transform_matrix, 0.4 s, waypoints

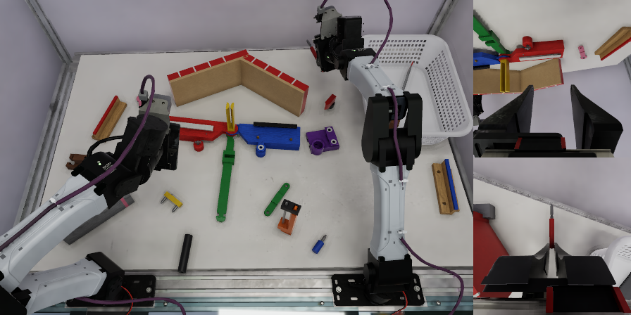R 635 -233 77, 77 25 -58, 34 -94 5, 10. L 280 186 181, 81 -4 -58, 13 98 12, 54. Camera -177 -14 929, 50 3 -87, 0 -100 -3
right matrix: 0.536 0.339 0.773 0.635 0.237 -0.939 0.248 -0.233 0.810 0.050 -0.584 0.077; gripper: 0.010
left matrix: -0.570 0.131 0.811 0.280 0.170 0.985 -0.039 0.186 -0.804 0.115 -0.584 0.181; gripper: 0.054

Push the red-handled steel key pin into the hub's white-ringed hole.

right matrix: 0.408 0.340 0.847 0.635 0.219 -0.937 0.271 -0.206 0.886 0.075 -0.457 0.166; gripper: 0.000
left matrix: -0.467 0.069 0.881 0.279 0.129 0.992 -0.009 0.138 -0.875 0.109 -0.472 0.154
